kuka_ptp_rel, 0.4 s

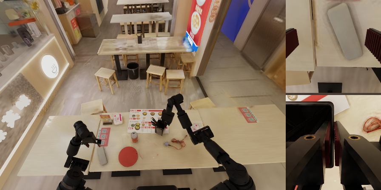R joints -33 83 94 -74 21 124 58, 536 -155 153, 2 2 -100, -50 -86 -3, 4. L joints 50 71 -95 -112 -47 142 -49, 379 469 145, 1 2 -100, 1 -100 -2, 86. Camera -79 32 1260, 68 1 -74, -3 -100 -3

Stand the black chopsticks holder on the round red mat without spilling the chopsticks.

R: PTP_REL {A1 -0.64, A2 7.66, A3 -3.66, A4 -6.98, A5 -1.80, A6 3.99, A7 8.32}
R: GRIP(0.0)
